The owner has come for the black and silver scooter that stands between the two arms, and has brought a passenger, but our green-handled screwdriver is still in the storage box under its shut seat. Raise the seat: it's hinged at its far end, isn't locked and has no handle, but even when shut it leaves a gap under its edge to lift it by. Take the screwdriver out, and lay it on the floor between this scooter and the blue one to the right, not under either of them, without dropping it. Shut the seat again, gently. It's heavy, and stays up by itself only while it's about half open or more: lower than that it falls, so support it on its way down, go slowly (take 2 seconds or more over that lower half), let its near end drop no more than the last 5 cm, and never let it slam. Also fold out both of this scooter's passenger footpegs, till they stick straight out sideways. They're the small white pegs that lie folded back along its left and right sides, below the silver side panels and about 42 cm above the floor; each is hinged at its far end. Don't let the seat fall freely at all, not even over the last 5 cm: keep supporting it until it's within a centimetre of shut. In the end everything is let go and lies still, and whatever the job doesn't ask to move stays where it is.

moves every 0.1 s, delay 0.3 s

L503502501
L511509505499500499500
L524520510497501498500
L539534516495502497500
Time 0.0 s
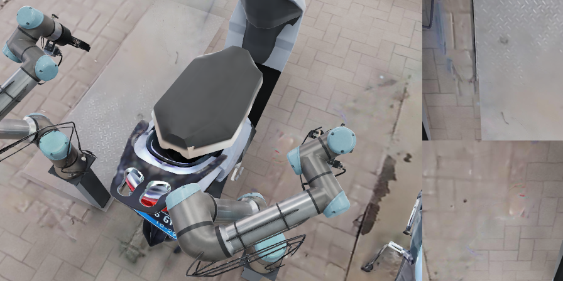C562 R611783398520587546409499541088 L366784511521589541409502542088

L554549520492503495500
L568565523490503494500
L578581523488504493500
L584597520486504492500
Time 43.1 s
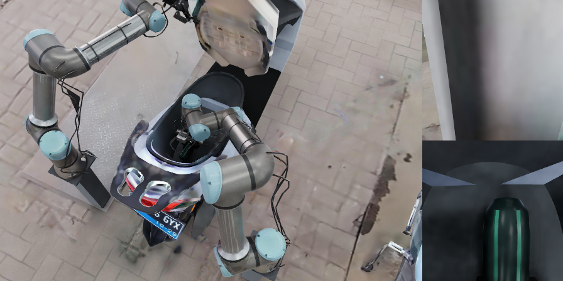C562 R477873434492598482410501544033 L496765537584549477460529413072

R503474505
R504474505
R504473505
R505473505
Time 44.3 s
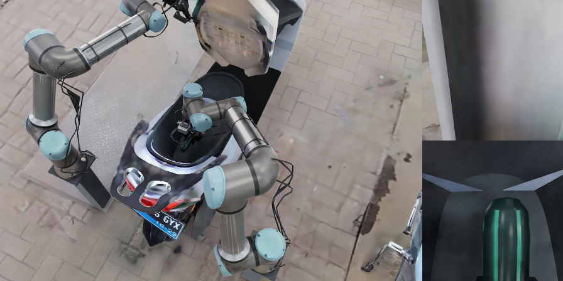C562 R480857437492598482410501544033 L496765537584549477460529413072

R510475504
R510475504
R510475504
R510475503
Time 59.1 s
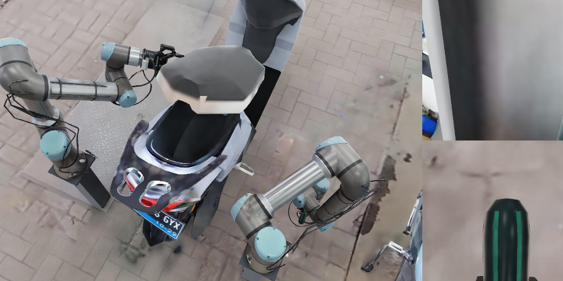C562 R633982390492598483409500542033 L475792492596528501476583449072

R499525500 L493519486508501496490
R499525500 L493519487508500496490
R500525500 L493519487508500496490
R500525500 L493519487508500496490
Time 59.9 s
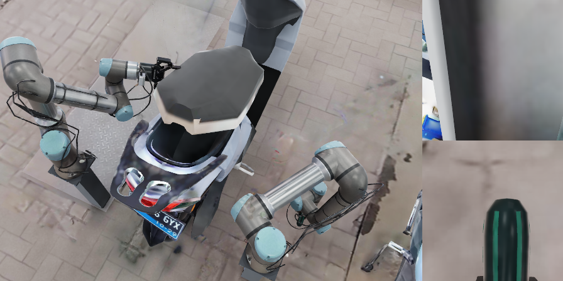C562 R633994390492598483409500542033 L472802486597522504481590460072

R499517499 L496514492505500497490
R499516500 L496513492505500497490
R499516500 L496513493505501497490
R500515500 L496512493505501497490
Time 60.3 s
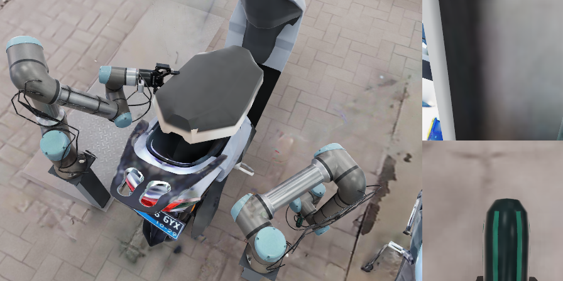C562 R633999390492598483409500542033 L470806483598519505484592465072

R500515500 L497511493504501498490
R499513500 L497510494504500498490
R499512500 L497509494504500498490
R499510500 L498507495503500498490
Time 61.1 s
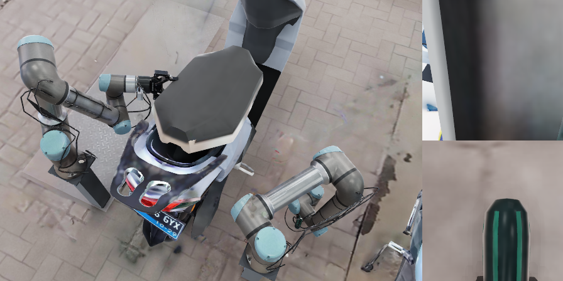C562 R633999390492598483409500542033 L469812481599516507486595472072

R500507500 L499503497502500499490
R500506500 L499503497
R500506500 L499503497
R499505500 L499503497
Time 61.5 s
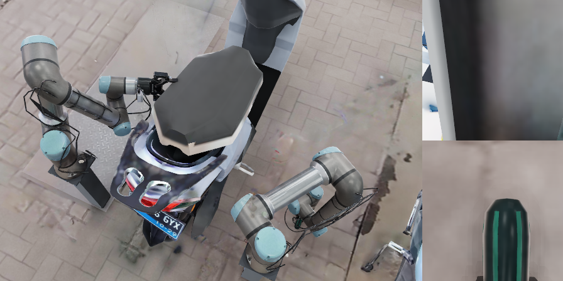C562 R633999390492598483409500542033 L469813480599515507487595473072

R499505499 L499503498501501499490
R499505499 L499502498
R499505500 L499502498
R499505500 L499502498501501499490
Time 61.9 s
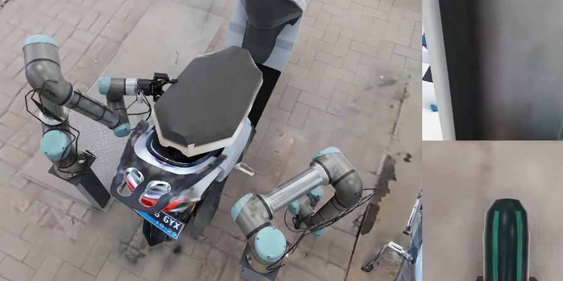C562 R633999390492598483409500542033 L468814480599515507487596474072

R499505500 L499502498
R499504500 L499502498
R499504500 L499502498502500499490
R499504500 L499502498
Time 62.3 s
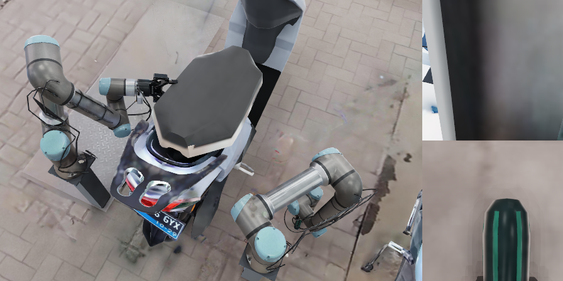C562 R633999390492598483409500542033 L468815479599514507488596475072

R500504500 L499502498
R500503500 L499501498
R500502500 L499501498
L500501498
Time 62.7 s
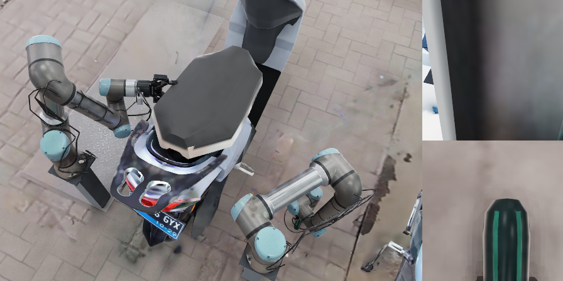C562 R633999390492598483409500542033 L468816479599514507488596475072

hold
hold
hold
hold
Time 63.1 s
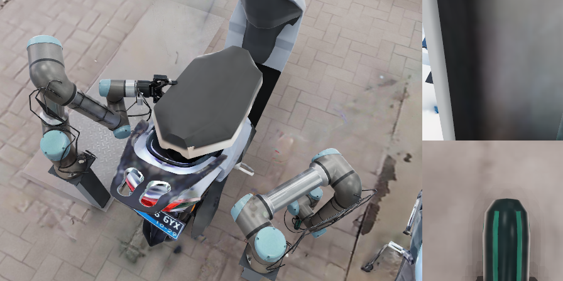C562 R633999390492598483409500542033 L468816479599513507489596476072

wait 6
R499500500500500501540 L500501498500501500517
R500500500500500501540 L500501498500501500517
R500500500500500501540 L500501498500501500517
R500500500500500500540 L500501498500501500517
R501500501500500500540 L500501499500500500514
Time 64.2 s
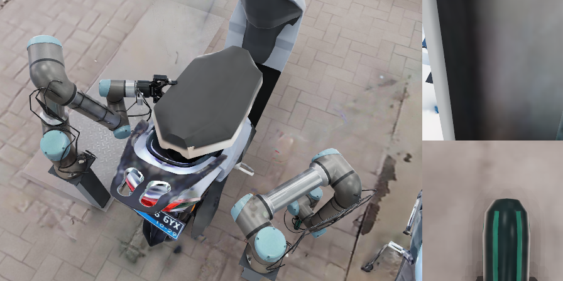C562 R633999390492598483409500542033 L468816479599513507489596476072

R501500501500500500529
R501500501500500500515
R501500501500500500515
R501500501500500500506
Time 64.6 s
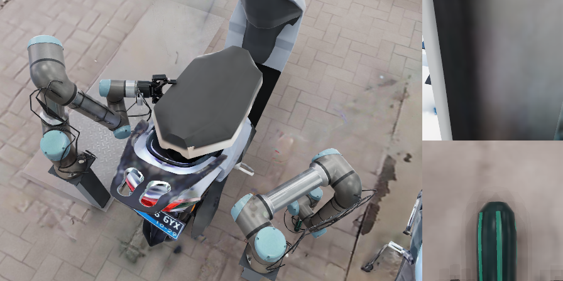C562 R633999390491598482409500542073 L468816479599513507489596476088

hold
hold
hold
hold
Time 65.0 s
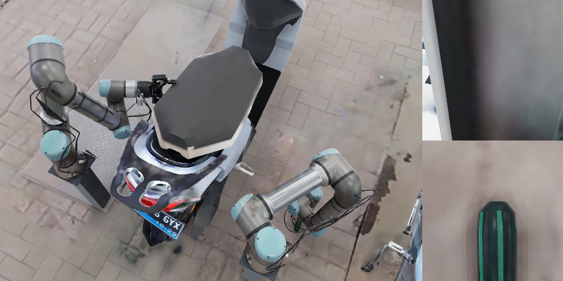C562 R633999390491598482409499542088 L468816479599513507489596476088

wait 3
R500493500 L494499500
R500487500 L488498500
R500482500 L482497500
R500478500 L478496500
R500476500 L477494500
R500476500 L476494500
R500476500 L477493500
R499478499 L478493500
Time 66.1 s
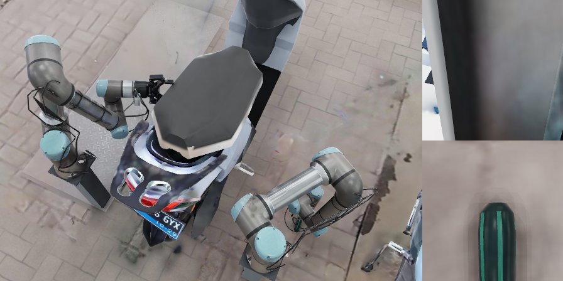C562 R633999390491598482409500542088 L465816478599513507489596476088

R499481499 L482494500
R499480499 L484490501
R500479500 L486487502
R500477500 L486483503
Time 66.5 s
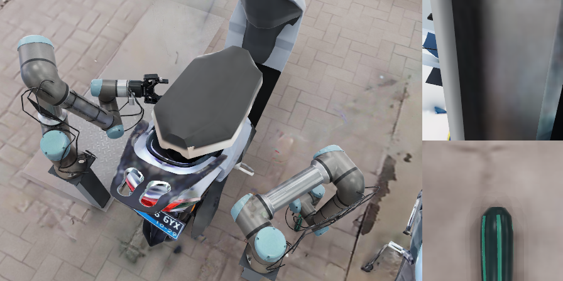C562 R633999390491598482409500542088 L459814478599513507489596476088

R500476500 L487481504
R500476500 L487479504
R499477499 L487479504
R499480499 L489481503
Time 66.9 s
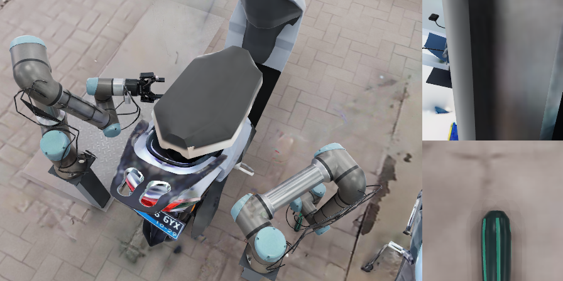C562 R633998390491598482409500542088 L456812478599513507489596476088

R499485499 L492486503
R500490500 L495490502
R500495500 L497494501
R500497500 L499496501
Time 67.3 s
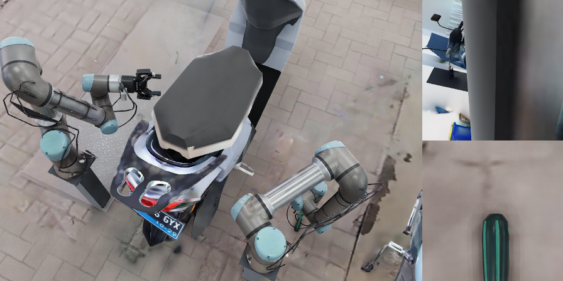C562 R633993390491598482409500542088 L453807479599513507489596476088

L499497500
L500498500
hold
hold
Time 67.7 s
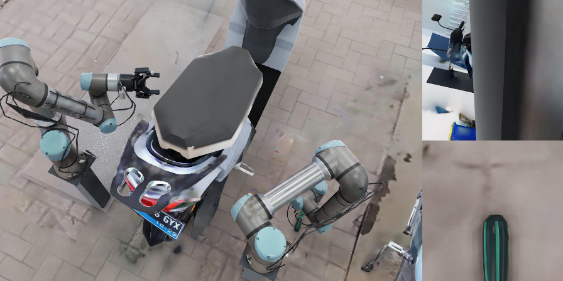C562 R633991390491598482409500542088 L452806479599513507489596476088

hold
hold
hold
hold
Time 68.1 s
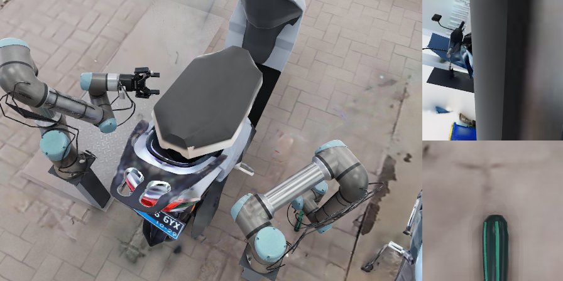C562 R633991390491598482409500542088 L452805479599513507489596476088

hold
hold
hold
hold
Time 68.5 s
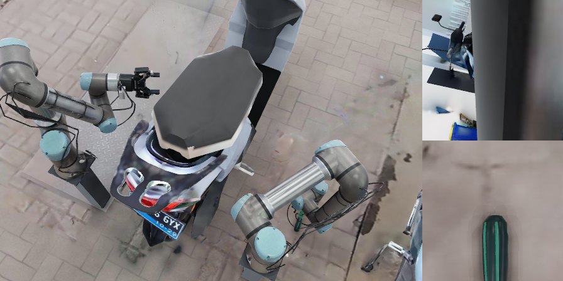C562 R633991390491598482409500542088 L452805479599513507489596476088

hold
hold
hold
hold
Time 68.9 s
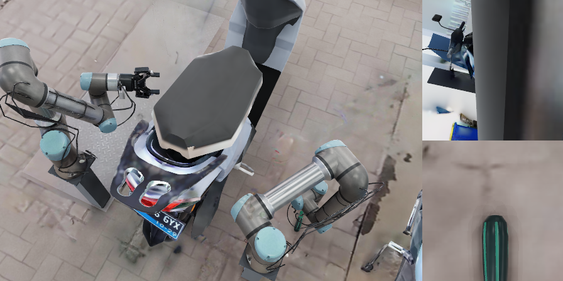C562 R633991390491598482409500542088 L452805479599513507489596476088

done
